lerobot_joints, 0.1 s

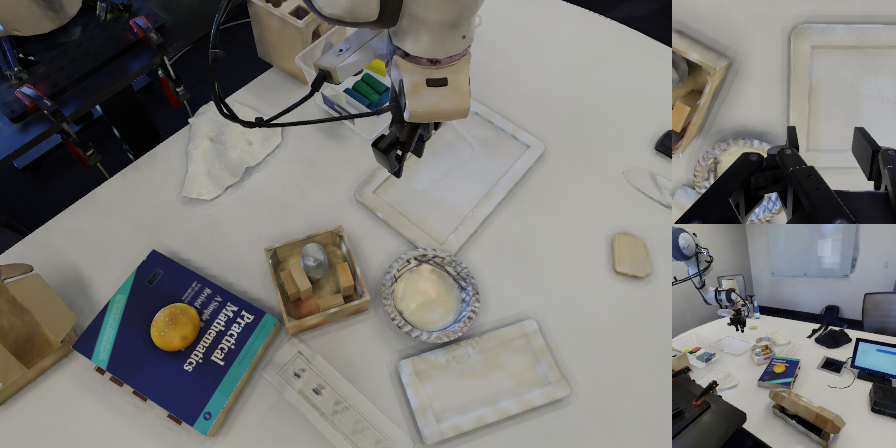R joints 12 46 4 -96 -9 144 22, 655 188 167, 3 -2 -100, 3 100 -1, 45. Camera 825 -151 684, -30 33 -89, 74 67 0
{"j1.pos": 12.2, "j2.pos": 45.8, "j3.pos": 4.2, "j4.pos": -96.4, "j5.pos": -8.5, "j6.pos": 144.2, "j7.pos": 22.0, "grip.pos": 52}

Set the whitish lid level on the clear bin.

{"j1.pos": 9.8, "j2.pos": 48.4, "j3.pos": 5.7, "j4.pos": -91.5, "j5.pos": -7.1, "j6.pos": 140.2, "j7.pos": 18.3, "grip.pos": 52}
